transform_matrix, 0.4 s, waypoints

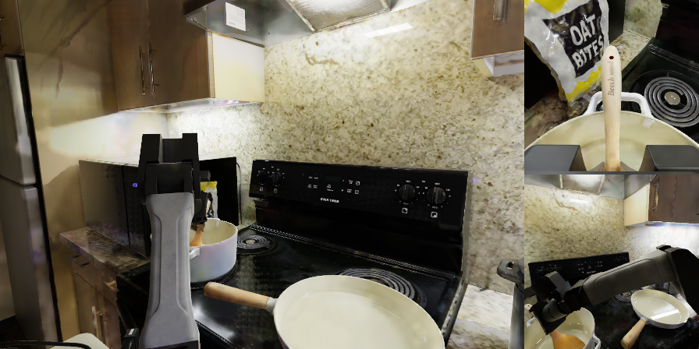R 390 469 94, 66 49 -57, 60 -80 0, 15. Camera -139 -260 386, 74 65 -14, 66 -75 -3
matrix: 0.456 0.601 0.656 0.390 0.348 -0.799 0.491 0.469 0.819 0.005 -0.573 0.094; gripper: 0.015

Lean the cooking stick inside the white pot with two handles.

matrix: 0.441 0.580 0.685 0.395 0.323 -0.815 0.482 0.467 0.837 0.009 -0.547 0.071; gripper: 0.000
